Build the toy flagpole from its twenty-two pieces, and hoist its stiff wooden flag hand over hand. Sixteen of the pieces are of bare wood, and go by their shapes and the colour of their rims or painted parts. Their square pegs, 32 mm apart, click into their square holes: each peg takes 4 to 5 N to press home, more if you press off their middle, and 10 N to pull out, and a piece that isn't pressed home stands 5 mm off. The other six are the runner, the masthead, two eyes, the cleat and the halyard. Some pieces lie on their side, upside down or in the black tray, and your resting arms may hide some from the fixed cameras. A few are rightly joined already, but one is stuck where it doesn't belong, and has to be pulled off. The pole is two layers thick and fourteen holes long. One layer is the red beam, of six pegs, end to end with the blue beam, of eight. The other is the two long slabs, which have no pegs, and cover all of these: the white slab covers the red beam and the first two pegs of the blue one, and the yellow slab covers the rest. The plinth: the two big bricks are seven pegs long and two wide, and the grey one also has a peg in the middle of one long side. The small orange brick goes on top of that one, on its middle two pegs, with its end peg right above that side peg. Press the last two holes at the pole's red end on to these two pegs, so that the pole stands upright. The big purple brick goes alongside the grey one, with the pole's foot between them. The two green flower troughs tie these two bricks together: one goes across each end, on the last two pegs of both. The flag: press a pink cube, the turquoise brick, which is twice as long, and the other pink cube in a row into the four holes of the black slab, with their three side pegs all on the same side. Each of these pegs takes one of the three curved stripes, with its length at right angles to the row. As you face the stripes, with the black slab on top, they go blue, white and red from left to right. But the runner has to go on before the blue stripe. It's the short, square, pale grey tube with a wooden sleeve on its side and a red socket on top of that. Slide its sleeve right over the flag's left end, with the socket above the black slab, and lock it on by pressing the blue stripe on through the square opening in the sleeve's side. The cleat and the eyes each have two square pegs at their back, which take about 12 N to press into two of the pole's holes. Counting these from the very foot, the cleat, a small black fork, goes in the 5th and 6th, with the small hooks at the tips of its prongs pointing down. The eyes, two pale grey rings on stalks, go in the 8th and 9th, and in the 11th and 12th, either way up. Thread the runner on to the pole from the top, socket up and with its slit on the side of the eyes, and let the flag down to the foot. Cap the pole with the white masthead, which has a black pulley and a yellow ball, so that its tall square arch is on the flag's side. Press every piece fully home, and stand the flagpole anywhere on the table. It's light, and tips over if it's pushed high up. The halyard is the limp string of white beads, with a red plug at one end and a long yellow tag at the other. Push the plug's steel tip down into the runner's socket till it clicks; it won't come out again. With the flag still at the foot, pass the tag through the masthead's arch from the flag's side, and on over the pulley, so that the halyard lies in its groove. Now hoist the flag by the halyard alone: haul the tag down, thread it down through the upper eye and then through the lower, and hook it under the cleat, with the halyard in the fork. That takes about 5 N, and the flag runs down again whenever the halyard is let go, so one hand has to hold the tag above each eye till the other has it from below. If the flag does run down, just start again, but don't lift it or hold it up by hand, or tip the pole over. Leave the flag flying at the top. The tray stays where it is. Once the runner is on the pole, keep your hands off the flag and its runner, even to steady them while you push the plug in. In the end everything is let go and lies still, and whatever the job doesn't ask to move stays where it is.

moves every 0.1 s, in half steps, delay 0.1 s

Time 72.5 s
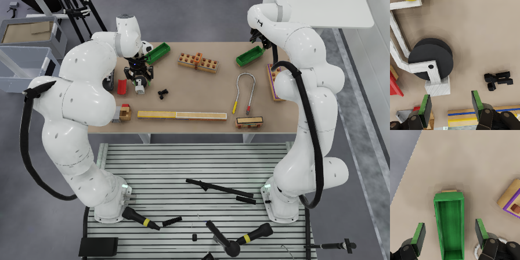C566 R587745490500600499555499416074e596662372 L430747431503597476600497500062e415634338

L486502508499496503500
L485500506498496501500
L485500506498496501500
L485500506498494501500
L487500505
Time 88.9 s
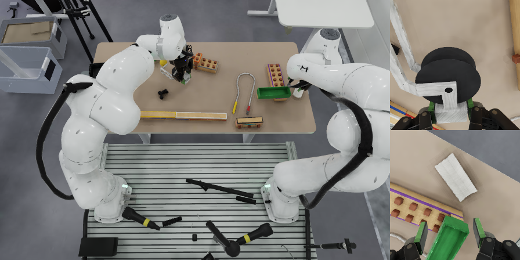C566 R623738422505599509550505414068e607625308 L489745437515598489561499579041e433642340

R525506511506478494500 L569502511501474497490
R526506513505480493500 L566500510500476500490
R523508512505478493500 L566502510499478498490
R525508511505476493500 L567502512500476496490
R527510510506480494500 L566504510500476496490
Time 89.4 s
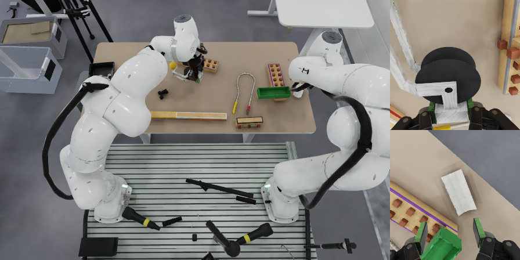C566 R628739425508599514568505427068e608625309 L506745439519598493541499591041e440648342

R525510511503480494500 L568506509501476497490
R526510513503478494500 L571508510499476498490
R524510514505480493500 L567510512499476498490
R525512511505478493500 L565514513498476497490
R524512509504478491500 L564514511500478496490
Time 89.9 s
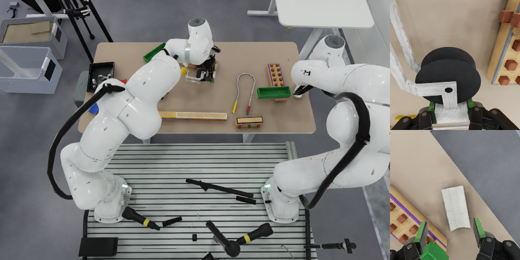C566 R634742427511598518581502442068e608625312 L523748441522597497519499598041e447656344

R522510510503482494500 L559514510500480496490
R516506507504488495500 L541508506499486498490
R507502505 L524516505499492498490
L515522503499494498490
L515526503
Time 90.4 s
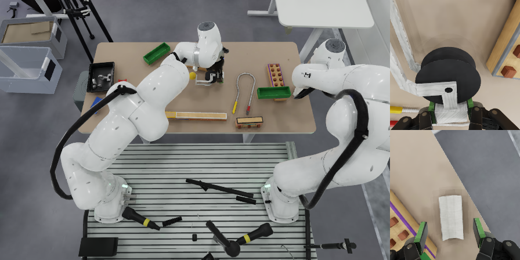C566 R638745429512597521588499452068e609625314 L534752442524597499505500600041e452664346

R503498501 L514520504502496499490
R503498501 L511512503
L508510502
L510512501499498498490
L510512501
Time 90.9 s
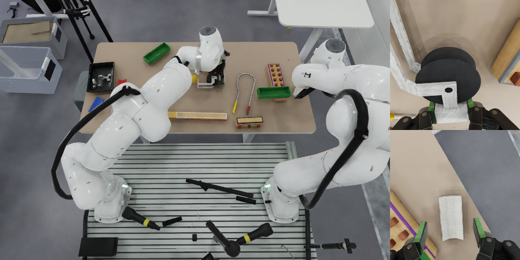C566 R638744429512597522588500452068e609625314 L536757442525597500503500600041e453667347

L508512502501498497490
L508506502
L504502500
hold
hold
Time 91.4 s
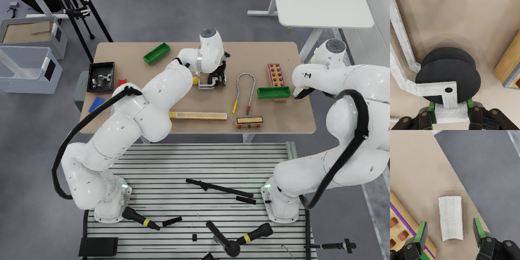C566 R638744429513597522588500452068e609625314 L538759443526597500501500600041e454668347

hold
L503502501
L500508500
L500512500
L501512502
L501516502
L500500500
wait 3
R504522507
R508540514
R507544517
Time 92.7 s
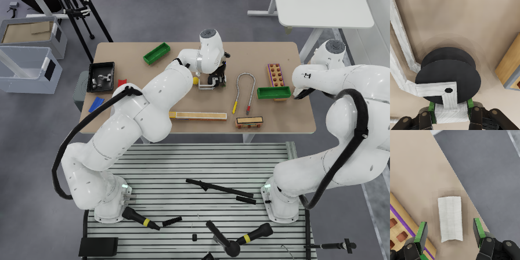C566 R639746429513597522588499452068e609626315 L538760443526597500501500600041e454668347

R504532514
R502520511
R504522507500502500500
R503522510
R502514508
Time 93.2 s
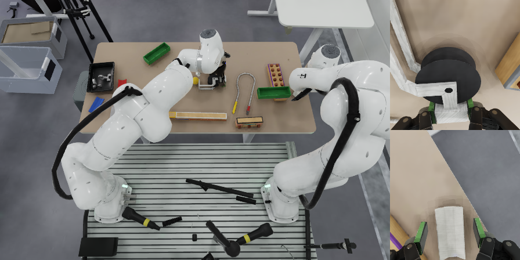C566 R640754431513597522587499451068e608627323 L538760443526597500501500600041e454668347

R501510506
R501512506
R501516506
R502518508
R501512506
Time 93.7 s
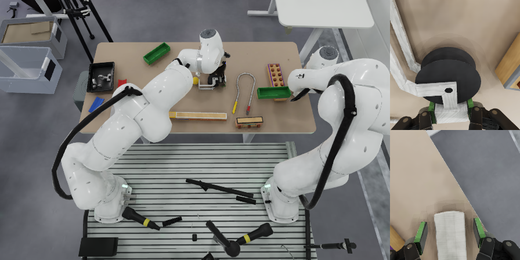C566 R640757432513597522587499451068e608628326 L538760443526597500501500600041e454668347

R500504504498500501460
R499500503498500501460
R498500501498500501460
R498502501500498500460
R500502500500500500460
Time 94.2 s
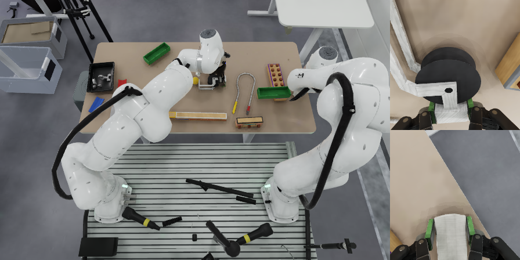C566 R640758433513597522587499451045e608628328 L538760443526597500501500600041e454668347

R500502500500500500460
R500502500500500500460
R500502500500500500460
hold
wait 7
R497472499 L500500500500500500522
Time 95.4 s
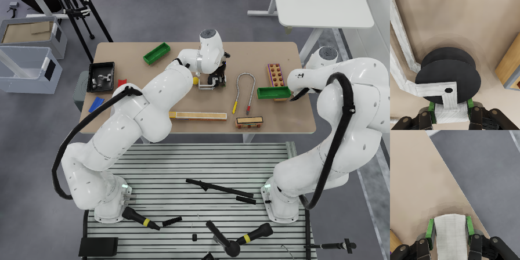C566 R640758433513597522587499451044e608628327 L538760443526597500501500600041e454668347

R496442500 L500500500500500500522
R495416499498498501490 L500500500500500500522
R498442497 L503496501500500500516
R489454497498496501490 L504496502500500500508
R479448500
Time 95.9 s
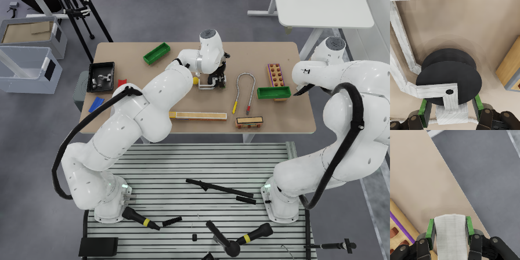C566 R639746433513597522587499452044e608626318 L537760442526597500502500600062e454668347

R474424499500496500490
R485444495
R468474493497492499490 L494474501
R444484495497486499490 L484450500
R425472495497486499490 L477434497
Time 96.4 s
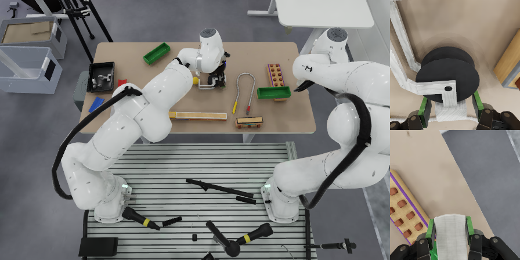C566 R632735432512597522590499457044e608625311 L537757443526597500502500600063e454667347

R458476492498492501490 L484460496
R461492493497492499490 L469482490503506501500
R446504494497486499490 L448488486506514503500
R421502495497484502490 L431472480506516503500
R453498495498490501490 L453476483504510502500
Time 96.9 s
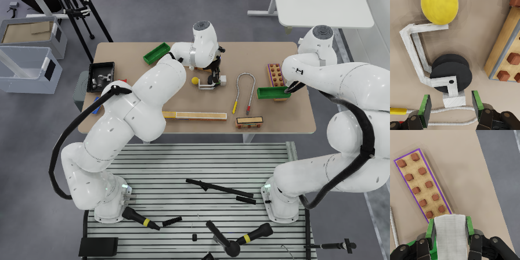C566 R616732431510597521595498468044e607625308 L527748441524597500508498600063e449658343

R459496494498492501490 L455490487505510501500
R443500494498488501490 L446494487508514502500
R422502492498484501490 L430482478506516503500
R450500494498490501490 L451480482504510502500
R458500495498490501490 L455488487504510502500
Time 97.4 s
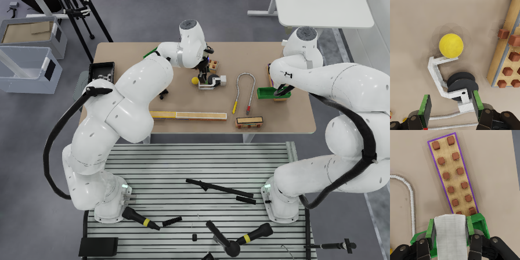C566 R601733430507598520598497478044e605624307 L513743438522597502520493598063e441646337

R443500494498488501490 L448492486506516503500
R422504492498484501490 L431482480506516503500
R449502495498490501490 L451482482505510501500
R457502497498492501490 L454488485505512501500
R445500497498488501490 L447492485506516503500
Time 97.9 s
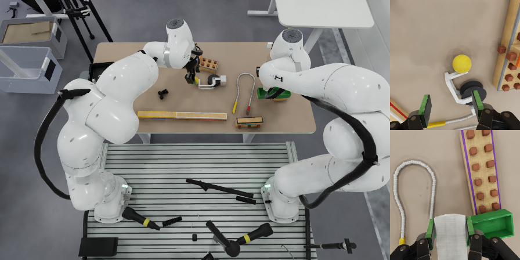C566 R588735428505598519599497489044e604624308 L500739435520598504532490594063e432638332

R421504495498484501490 L431482480506516503500
R451502499498490501490 L452482484504510502500
R456500500498490501490 L456488484504512502500
R443500498499486503490 L448492486505516504500
R420504493499484503490 L431482480506516503500
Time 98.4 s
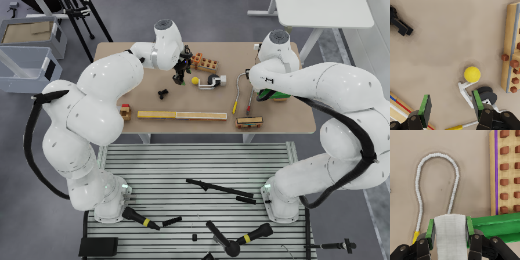C566 R573736427502598519600497500044e602625310 L486736431518598505544487589063e423633328

R451502499498490501490 L452484484505510501500
R456500500498490501490 L458488483504512502500
R443500498498488501490 L450490485505516504500
R422504492498486501490 L432482482505516504500
R450502497498490501490 L451484482504510502500
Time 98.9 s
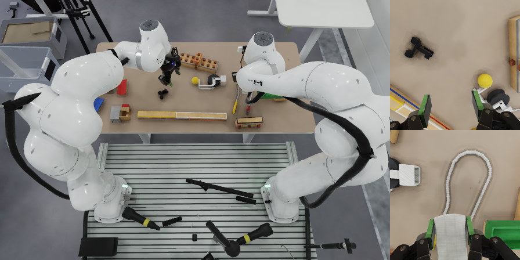C566 R556738426499598518599498513044e599625314 L471732428516599507555485582063e410628324

R456500500501490502490 L456488484504512502500
R443500498501486502490 L450490485505516504500
R420504493498484501490 L432482482506516503500
R448502498498490501490 L449484483504512502500
R457498502498490501490 L456488484504512502500
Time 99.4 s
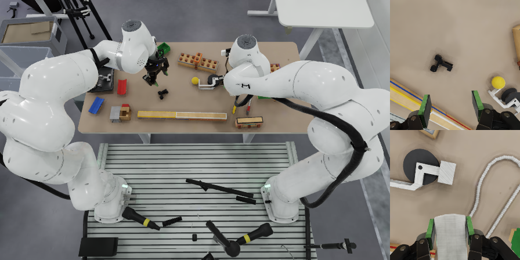C566 R541739424497598517597499524044e594626318 L456728424514599509565484574063e395625319

R445498497500488500490 L450490485503516505500
R420502493498486501490 L431482480505516504500e448498463
R447504496498490501490 L449482483504512502500e462500467
R459500501498490501490 L457488486504512502500
R446498499501486502490 L452490484503516505500
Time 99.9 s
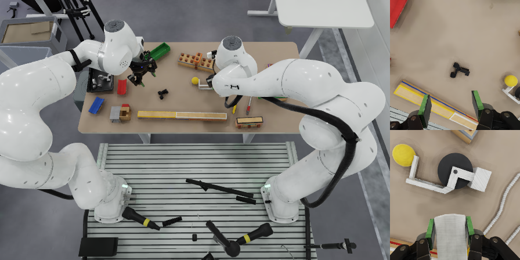C566 R527741423495598516594499534044e590628322 L442725421512599511574484565063e383625312

R420502493501484502490 L432482482505516504500
R447504496500490500490 L449484483504512502500
R457500502500490500490 L458490483504512502500
R447498501500488500490 L451490487503516505500
R423502494498484501490 L432480482505516504500
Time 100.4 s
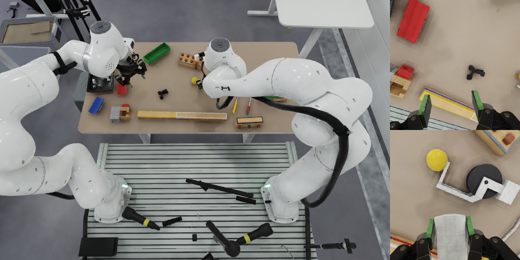C566 R511742422492598516589500546044e585630327 L428721417509599512584486553063e374627304

R447502496500490500490 L452484484504512502500
R454500501501490502490 L458488483503512505500
R446498499501486502490 L450490485504516507500
R424502496500484500490 L430480483505518504500
R448504498500490500490 L452484484503512501500e478512462
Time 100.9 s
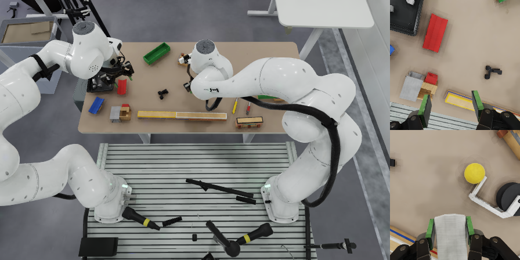C566 R496743421489598515583501555044e580633331 L414718414507599514590488542063e366629297

R454500501500490500490 L457490486502512503500e489510469
R445498497503488501490 L454490488502516508500
R424500496501484502490 L432482482503516505500
R450502497500490500490 L452484484504512502500
R455500503500490500490 L456488484504512502500
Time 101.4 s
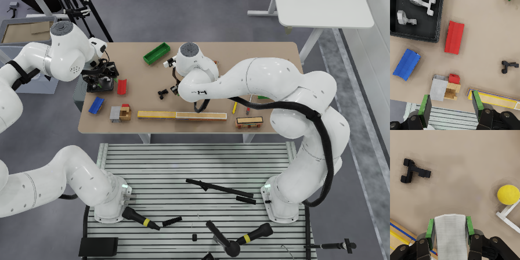C566 R481745419486598514577501564044e573638337 L399714410505599515595490531063e360633288

R444498500502486499490 L451490487503516505500
R423502494502484499490 L432482482503516505500
R449502500502490499490 L452486484502512503500
R455498503501490502490 L458488487503512505500
R446498499501488502490 L450488490504516507500
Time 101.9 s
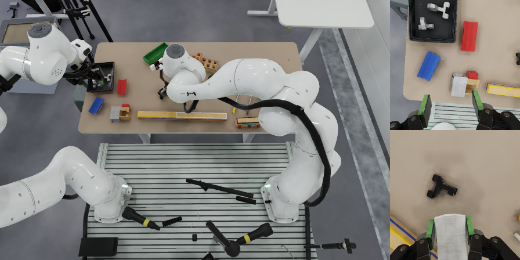C566 R467746419484598514569501572044e566643341 L386710407504599517598493518063e355639279

R424502493501486502490 L432480482503516505500e496518461
R448504498502490499490 L452486484501512502500e498514469
R453498502502490499490 L456488488502512503500
R444496500502486499490 L452486489501516506500
R424500493503484501490 L432480482504516507500
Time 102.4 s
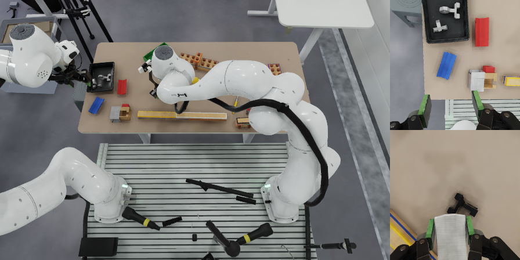C566 R453748418482597513561501579044e560650345 L372707404501598518600498506063e354642274

R448504498503490501490 L453486486502512503500
R454498501502490499490 L488498495
R447496501502486499490 L506502503
R430500495503486501490 L505498504
R447504496503490501490
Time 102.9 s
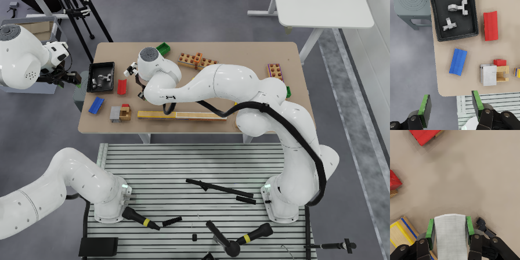C566 R437749416479597512551500586044e551660347 L365705402500598519600500499063e352644270

R471508503500494500490
R483512503500494500490
R484518500
R483514498
R487506501502498499490
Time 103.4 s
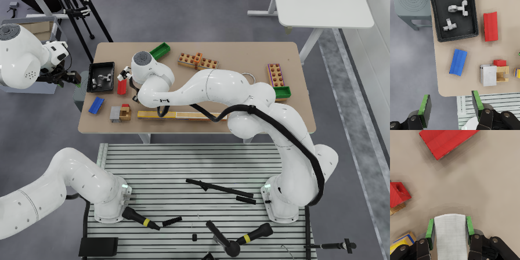C566 R430754415478597512547500588044e546668349 L365705402500598519600500499063e352644270

R490504503
R492508502502496499490
R491506501
R491506501
R493502500
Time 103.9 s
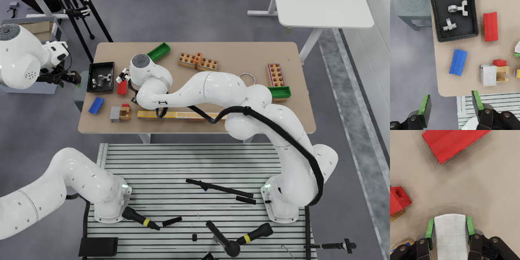C566 R428757415478597512545500589044e544671349 L365705402500598519600500499063e352645270

R497498502
R499492503
R498492501
R498494501
R500494500
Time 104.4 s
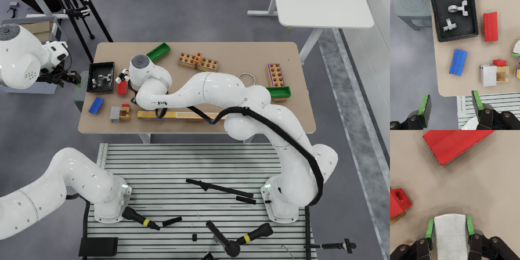C566 R427758415478597512545499589044e544672349 L365705402500598519600500499062e352645270

R500494500
R500496500
R500496500
R500494500
R498494501
R498494501
R498494501
R500494500
R500494500
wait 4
R501504502
R501508502
R498512501
R497512499
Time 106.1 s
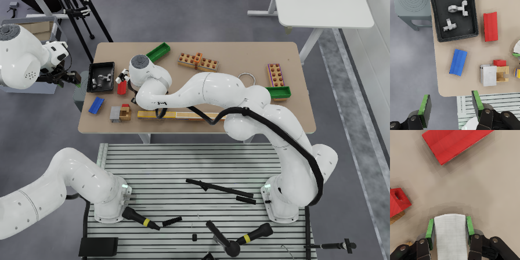C566 R427758416478597512545499589044e544672349 L365705402500598519600500499063e352645270

R498512501
R500500500
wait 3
R500500500500500500522
R500500500500500500522
R500500500500500500522
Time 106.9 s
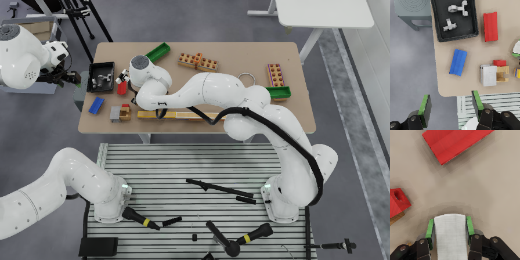C566 R427758415478597512545499589048e544672349 L365705402500598519600500499062e352645270

R500500500500500500515
R500500500500500500506
hold
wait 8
R512462493
R523424489499500498500
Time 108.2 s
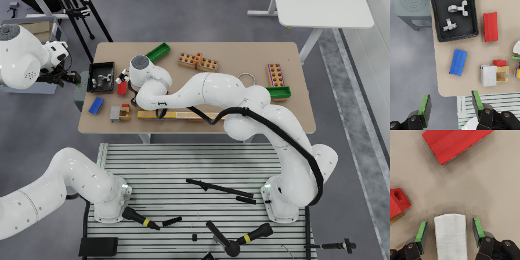C566 R427758415478597512545499589066e544671349 L365705402500598519600500499062e352645270

R549432476497494488487
R565476469496488477487
R560510472496488477491
R560504476499488478500
R566490473498488476500
